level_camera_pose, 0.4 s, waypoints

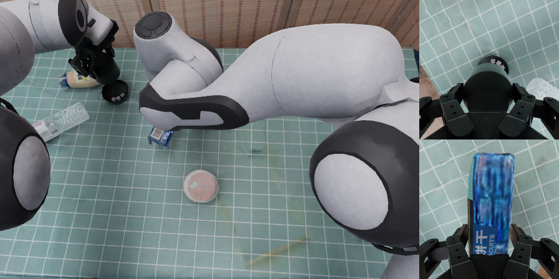R -112 759 402, 0 100 3, 90 1 -43, 58. L -310 701 506, 3 100 1, -47 3 -88, 68. Camera 850, -2 93 37, 100 3 0
R472690350500600503590501457058 L423675377503600501453503412068

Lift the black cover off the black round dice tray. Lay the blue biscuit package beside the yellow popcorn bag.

R474684348500600500591500459017 L422670373501600500454500411028
